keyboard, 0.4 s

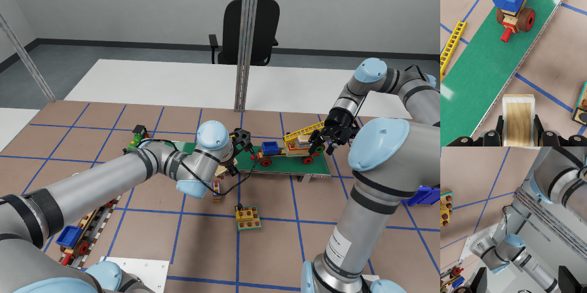R 344 581 504, -56 34 -75, 39 -69 -61, 72. L 40 668 520, 18 90 39, 50 26 -83, 31. Camera 897, 1 74 67, 100 -1 0

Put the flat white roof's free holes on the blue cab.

R> x1 L> a15 f47 s7 k11 q23 l2 x31
